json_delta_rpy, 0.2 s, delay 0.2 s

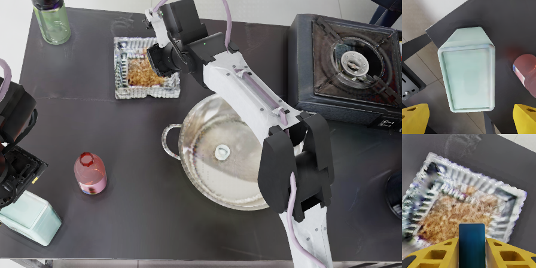R 544 -24 91, 54 27 -80, 47 -88 2, 20. L 199 217 186, -1 0 -100, 84 -54 0, 72. Camera 8 24 861, 41 -15 -90, -5 -99 14

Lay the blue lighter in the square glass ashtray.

{"right": {"position": {"x": 4.8, "y": 6.3, "z": -8.8}, "rotation": {"roll": -0.1, "pitch": 0.1, "yaw": 0.3}, "grip": 0.15}}
